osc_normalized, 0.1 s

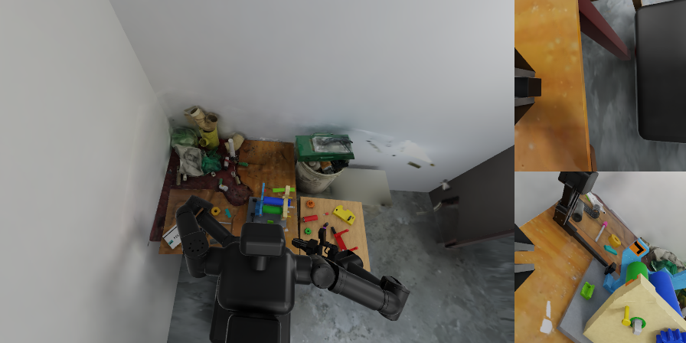R 177 -202 123, 29 87 -39, 67 -48 -58, 12. L 156 57 60, 24 1 -97, 3 100 1, 18. Camera -85 14 1424, 47 2 -88, 9 -100 2

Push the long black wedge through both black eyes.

[0.000, 0.000, 0.000, 0.000, 0.000, 0.000, 0.78, 0.007, 0.000, 0.000, 0.000, 0.000, 0.000, 0.98]
